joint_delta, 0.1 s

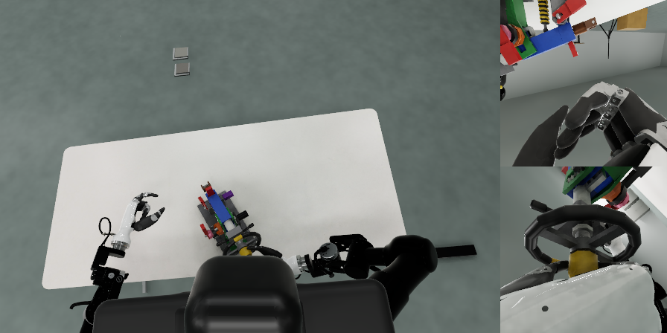R joints 43 -39 -11 105 71 15 -25, 213 -10 177, 59 79 16, -52 53 -67, 30, tips -36 119 222, -30 166 204, -40 120 159, -60 125 150, -80 130 142. L joints 20 34 -85 -109 75 2 -1, 380 247 209, 47 -88 -1, 88 47 4, 42, tips 36 115 225, 30 174 207, 41 123 159, 61 128 151, 82 135 145. Camera 22 -29 1224, 41 -1 -91, -6 -100 -2

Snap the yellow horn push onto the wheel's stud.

R490491496518490507519470t500500500i500500500m500500500l500500500 L500500500500500500500502t500501500i500500500
